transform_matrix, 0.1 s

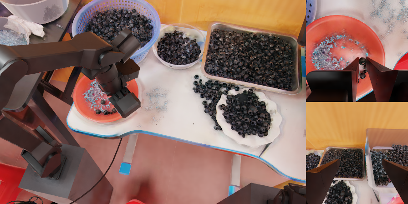R 349 -309 298, 79 -2 -61, -1 -100 2, 86. L 226 176 45, 10 -7 -99, -65 -76 -2, 11. Camera -123 -3 712, 47 10 -88, 21 -98 0
right matrix: 0.607 -0.007 0.795 0.349 0.013 -1.000 -0.019 -0.309 0.794 0.022 -0.607 0.298; gripper: 0.086
left matrix: 0.751 -0.652 0.104 0.226 -0.649 -0.758 -0.066 0.176 0.122 -0.017 -0.992 0.045; gripper: 0.011

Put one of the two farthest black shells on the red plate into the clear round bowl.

right matrix: 0.606 -0.008 0.795 0.349 0.013 -1.000 -0.020 -0.309 0.795 0.022 -0.606 0.298
left matrix: 0.744 -0.659 0.111 0.230 -0.655 -0.752 -0.069 0.173 0.129 -0.021 -0.991 0.046; gripper: 0.000
